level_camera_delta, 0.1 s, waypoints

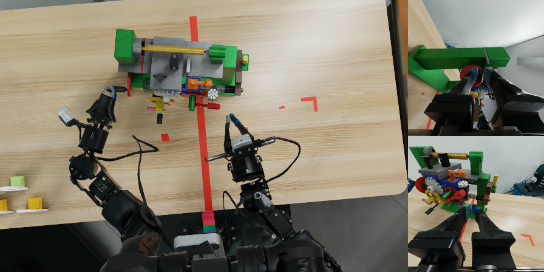R 60 1260 150, -29 18 94, 96 1 29, 0. L -222 1272 216, 32 -6 95, 0 -100 -6, 14. Camera 1470, 0 100 8, 100 0 0

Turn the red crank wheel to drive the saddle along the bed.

R500501500500501500500 L502520498496501500486
